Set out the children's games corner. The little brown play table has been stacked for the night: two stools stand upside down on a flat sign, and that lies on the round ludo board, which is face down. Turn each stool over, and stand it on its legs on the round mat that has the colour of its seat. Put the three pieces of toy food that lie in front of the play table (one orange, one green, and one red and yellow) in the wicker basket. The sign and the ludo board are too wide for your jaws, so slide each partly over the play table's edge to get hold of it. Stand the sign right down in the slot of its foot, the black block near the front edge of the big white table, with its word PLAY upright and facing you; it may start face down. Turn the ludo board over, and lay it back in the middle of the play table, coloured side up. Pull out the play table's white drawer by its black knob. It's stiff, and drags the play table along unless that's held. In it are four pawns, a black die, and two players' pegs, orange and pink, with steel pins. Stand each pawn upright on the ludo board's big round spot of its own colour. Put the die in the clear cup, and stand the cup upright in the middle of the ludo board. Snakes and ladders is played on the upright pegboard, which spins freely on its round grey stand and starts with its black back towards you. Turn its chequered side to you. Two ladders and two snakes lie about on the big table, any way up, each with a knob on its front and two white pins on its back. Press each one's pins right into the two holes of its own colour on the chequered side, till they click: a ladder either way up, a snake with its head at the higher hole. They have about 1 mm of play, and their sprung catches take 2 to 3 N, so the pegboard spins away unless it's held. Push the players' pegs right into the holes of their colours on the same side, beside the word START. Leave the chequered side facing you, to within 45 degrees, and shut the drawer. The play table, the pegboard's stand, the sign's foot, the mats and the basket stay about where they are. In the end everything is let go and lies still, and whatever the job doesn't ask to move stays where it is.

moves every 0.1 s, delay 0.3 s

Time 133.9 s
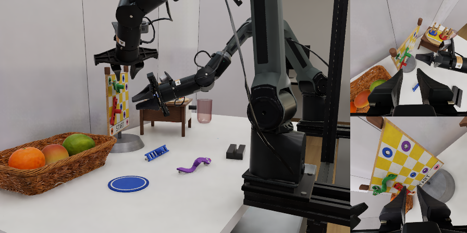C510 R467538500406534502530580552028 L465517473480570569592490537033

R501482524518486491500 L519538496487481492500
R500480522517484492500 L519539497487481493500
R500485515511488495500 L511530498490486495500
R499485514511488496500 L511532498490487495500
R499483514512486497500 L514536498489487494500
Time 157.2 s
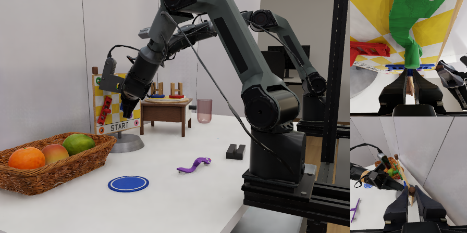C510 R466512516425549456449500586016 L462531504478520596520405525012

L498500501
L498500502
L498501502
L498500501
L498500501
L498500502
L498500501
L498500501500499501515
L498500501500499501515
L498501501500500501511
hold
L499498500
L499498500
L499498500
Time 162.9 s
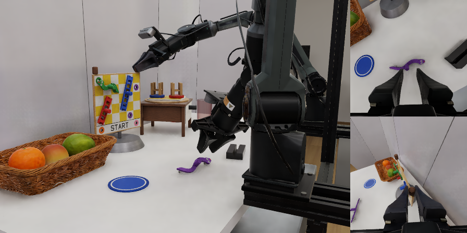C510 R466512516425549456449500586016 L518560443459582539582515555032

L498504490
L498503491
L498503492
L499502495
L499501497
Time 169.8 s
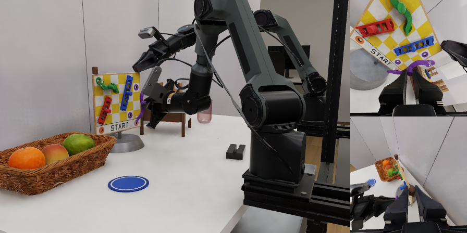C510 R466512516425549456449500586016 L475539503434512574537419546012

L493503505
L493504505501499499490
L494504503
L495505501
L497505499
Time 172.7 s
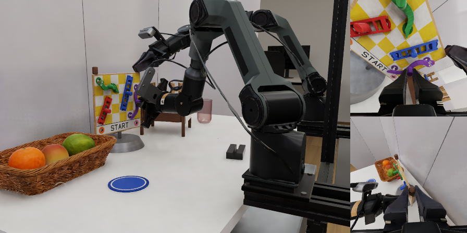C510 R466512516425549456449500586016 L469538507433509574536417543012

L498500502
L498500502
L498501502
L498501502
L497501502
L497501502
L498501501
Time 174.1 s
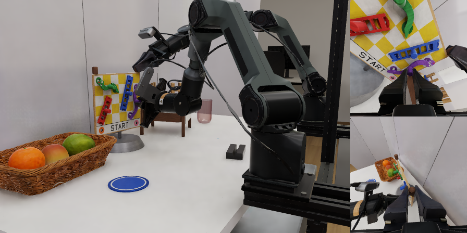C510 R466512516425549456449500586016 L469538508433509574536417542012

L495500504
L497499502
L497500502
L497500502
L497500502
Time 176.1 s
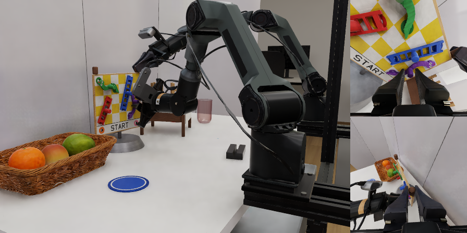C510 R466512516424549456450500586016 L466539510433508574537417542025

hold
L508500493
L515500486
R491500505 L520500480
R482499510 L525496479
R475498512 L515489473495499501515
R474497510 L503481467489498502515
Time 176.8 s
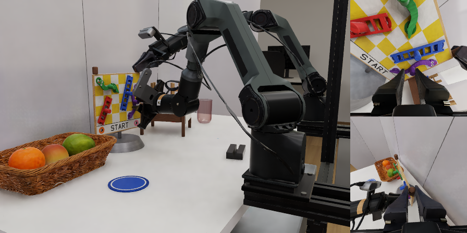C510 R466512516425549456449500586016 L467540509433510573536418544025

R480498505 L497480472489498502507
R489498502 L494482469486498502500
R496498500 L493484464484498502500
R498498499 L495487466485498501500
R498498499 L496486464485499501500
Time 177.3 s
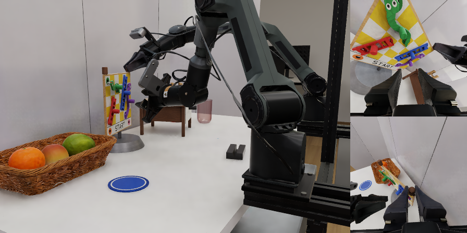C510 R458512520425549455449500586016 L471534499432515571537423552039

R498498500 L498486461484500501500
R498498499 L499487461485500501500
R499498499499500501514 L501487459485501501500
R499499499499500500506 L504487458485501501500
L505487457485502501500
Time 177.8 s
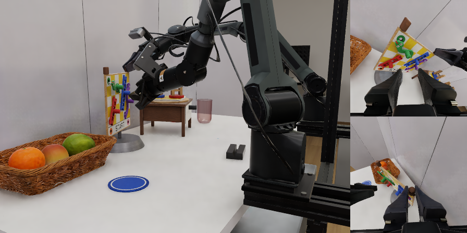C510 R457512520425549455449500586016 L469526485431528566539437567039

R499498499 L508488457485503501500
R499496499 L510488456486504501500
R499496499 L511489457486504501500
R500497499499501501479 L514491457487505501500
R500498500499500501479 L516491458487505502500
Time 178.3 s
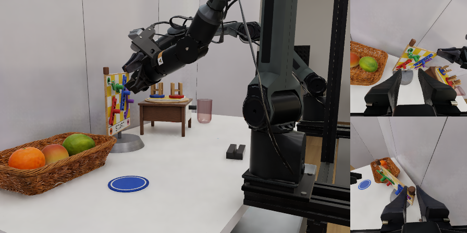C510 R457513520426550455448499585022 L469519471431538562542451577039

R500499500499500501485 L518492458488505502500
R500498500499500500485 L520493460487507503500
R500499500499501500485 L522494460488507503500
L524495461488507503500
L526496462488508504500
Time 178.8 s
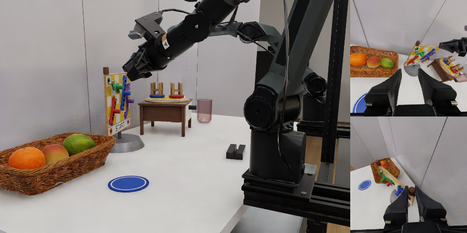C510 R457513520425549455448499585016 L474512452434547559550468581039

L528497463487508505500
R500500500 L528498465488508505500
R500500500500500500525 L529500466488507505500
R500500500500500500525 L531501466487508506500
R500500500500500500519 L530502470489507505500
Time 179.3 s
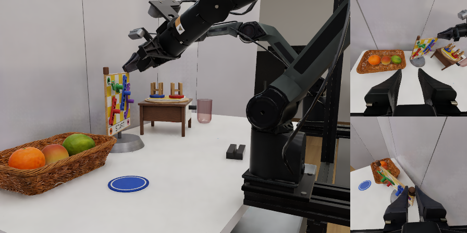C510 R457513520425549455448500586016 L483507437437551558560484579039

L521504481493505503500
L512505493497503501500
L505506498
L503505499
R507492505 L503505500
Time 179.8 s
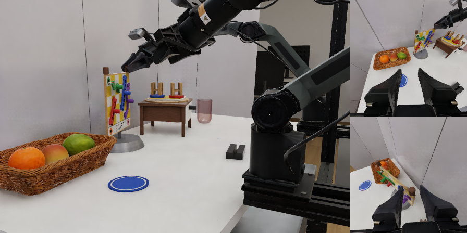C510 R457513520425549455448500586039 L492504425436553556567501574039

R515484510 L503505500
R521481516501502499500 L502504500
R523481520501504498500
R523490526501509496500
R522500529502512494500
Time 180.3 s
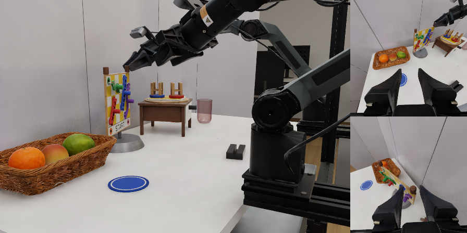C510 R459511520425549455449501586039 L493505425437553557568502573039

R520509534502516492524
R519514538503519491524
R519516540503521490512
R519517541504522490500
R519516541504522491500
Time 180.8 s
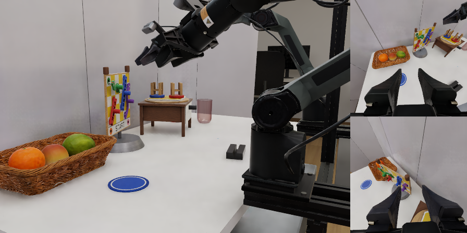C510 R468508530424555466461503592057 L494505425437554557567500574039

R520516541504521491500
R513510530503514494500
R512508528503513495500
R512507527503513495500
R512508527503514495500
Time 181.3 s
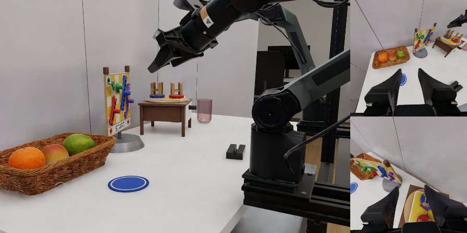C510 R476515543426566489489505599063 L494505425437553557567501574039

R509505521503510496500
R508504519502508497500
R507502518503507498500
R507503517502506498500
R507503516502506498500
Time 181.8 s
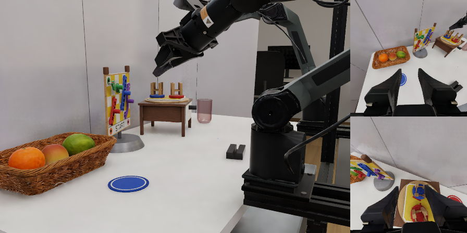C510 R481519550431572501505504600063 L494505425437553557567501574039

R506502515503506498500
R506502515503505498500
R506502515502505498500
R506502513502504498500
R505501510502503498500
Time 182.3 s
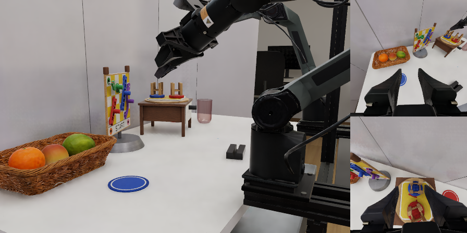C510 R483521554433574506512503599063 L494505425437553557567501574039

R504500508502502498500
R503500507
R503499507
R502498507
R502498507
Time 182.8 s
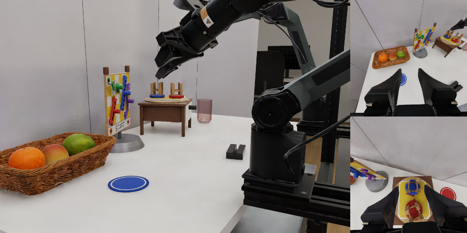C510 R484522556435575509517502599063 L494505425437553557567501574039

R501498505
R500498504
R500498502
hold
hold
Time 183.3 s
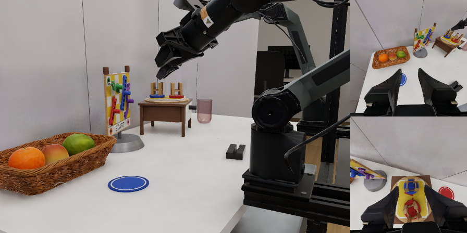C510 R484522557436576511517501599063 L494505425437553557567501574039

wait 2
R493509500
R487519500500501500500
R482525501
R480529500
R482525499
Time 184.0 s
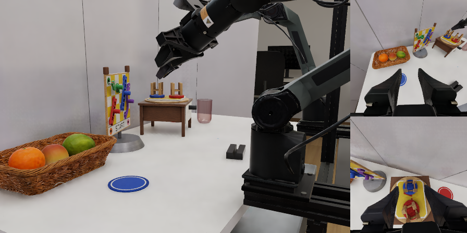C510 R484522558435575511518500598063 L494505425437553557567501574039

R483520499
R488513498
R492509497
R495506496
R496505496
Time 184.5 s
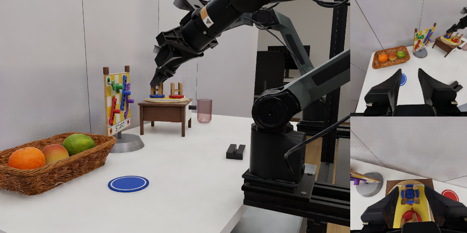C510 R478530559436576512519500598063 L494505425437553557567501574039

R496506496500500501495
R497505497500500501495
R499504498500500500490
R501504499500500499490
R502504500500500499490
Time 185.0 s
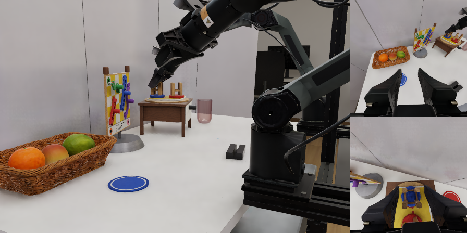C510 R477530559435575512519500598060 L494505425437553557567501574039

R502503500500500499490
R501502500500500499490
R500500500500500500490
R500500500500500500490
R500500500500500500495
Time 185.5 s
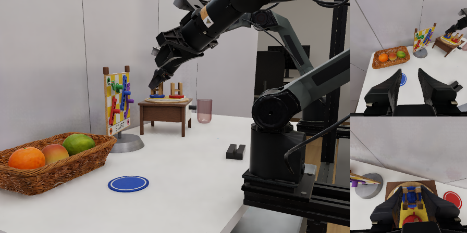C510 R477531559435575512519500598044 L494505425437553557567501574039

R500500500500500500495
R500490500500500500495
R501480500500500500505
R501472500
R501465499
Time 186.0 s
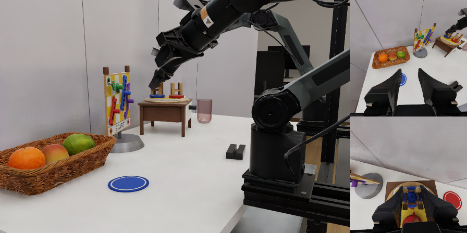C510 R477531559435575512519500598040 L494505425437553557567501574039

R501470499
R501477500
R500485500
R500488500
R500488500
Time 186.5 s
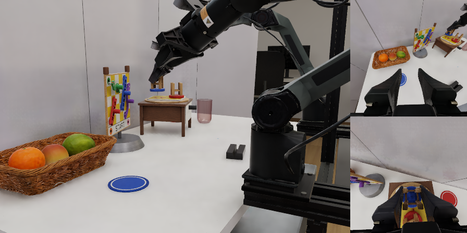C510 R477525559437576512519500598040 L494505425437553557567501574039

R500489500
R500490500
R500493500
R500496500
hold
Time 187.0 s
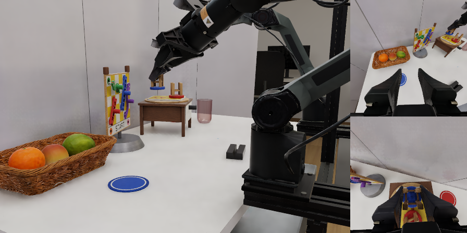C510 R477524558437576512519500598040 L494505425437553557567501574039

hold
hold
R501499488493503498500 L493502502505494498500
R501499476485506496500 L486504505511489496500
R501498467480508495500 L481505507516485494500
R502501463477509494500 L479505509518484494500
